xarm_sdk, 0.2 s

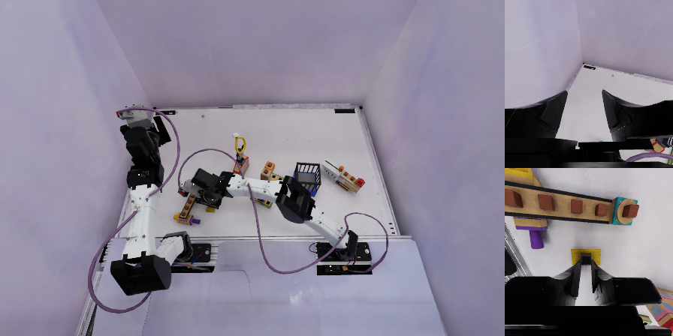R 198 218 21, 7 49 -87, 99 -15 0, 21. L 350 394 336, 93 34 -11, 35 -94 0, 70. Camera -178 27 953, 51 1 -86, 0 -100 -2
right.set_servo_cartesian([197.5, 218.2, 21.0, -179.7, -29.5, 81.1])
right.set_gripper_position(219)
left.set_servo_cartesian([350.3, 394.2, 335.6, 179.4, -83.8, 20.9])
left.set_gripper_position(726)

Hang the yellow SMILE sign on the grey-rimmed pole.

right.set_servo_cartesian([198.3, 218.3, 30.4, -179.8, -29.2, 81.2])
right.set_gripper_position(0)
left.set_servo_cartesian([350.3, 394.2, 335.5, 179.3, -83.8, 20.9])
left.set_gripper_position(730)
